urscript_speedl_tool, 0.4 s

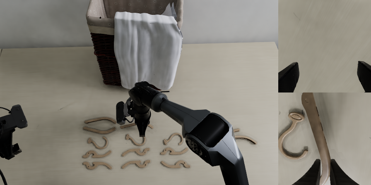R 20 813 303, 5 100 -8, 1 8 100, 12. L -424 732 207, -2 100 2, 54 2 -84, 80. Camera 855, 1 88 48, 100 -1 0

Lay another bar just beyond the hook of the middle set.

speedl(in_tool([0.000, 0.003, 0.034, 0.00, 0.00, 0.00]), a=5) # right
rq_move(255) # right
speedl(in_tool([0.000, 0.000, 0.000, 0.00, 0.00, 0.00]), a=5) # left
rq_move(50) # left
